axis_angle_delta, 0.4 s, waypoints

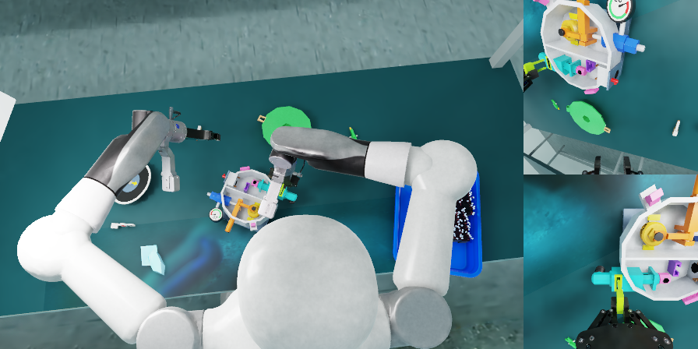R 398 -33 154, 0 0 -100, 45 89 0, 8. L 540 167 218, 25 -52 -81, 31 84 -44, 34. Camera 8 51 1260, 36 -2 -93, -9 -100 -1

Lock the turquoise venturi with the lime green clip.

right position: 0.1 -0.1 -0.1; rotation: -0.03 -0.47 -0.88 0.1; gripper: 0.0
left position: 1.1 0.7 -0.1; rotation: 0.08 0.12 0.99 3.8; gripper: 3.5
